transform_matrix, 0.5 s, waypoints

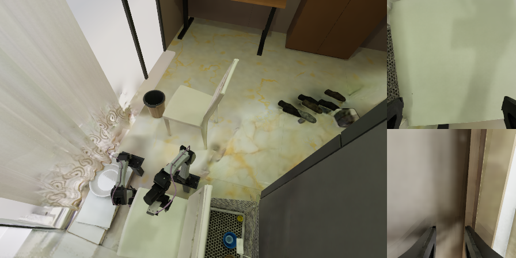R 212 -275 10, 7 -60 -80, 6 -80 60, 25. L 279 195 641, 46 0 -89, -1 -100 -1, 90. Camera 376 445 1812, -49 -17 -85, -32 95 0
right matrix: 0.995 0.064 0.071 0.212 0.094 -0.796 -0.599 -0.275 0.019 0.602 -0.798 0.010; gripper: 0.025
left matrix: 0.887 -0.008 0.461 0.279 -0.011 -1.000 0.003 0.195 0.461 -0.008 -0.887 0.641; gripper: 0.090

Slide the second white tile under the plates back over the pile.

right matrix: 0.999 0.017 0.034 0.200 0.033 -0.808 -0.588 -0.291 0.017 0.589 -0.808 -0.002; gripper: 0.042
left matrix: 0.887 -0.008 0.461 0.279 -0.011 -1.000 0.004 0.195 0.461 -0.008 -0.887 0.641
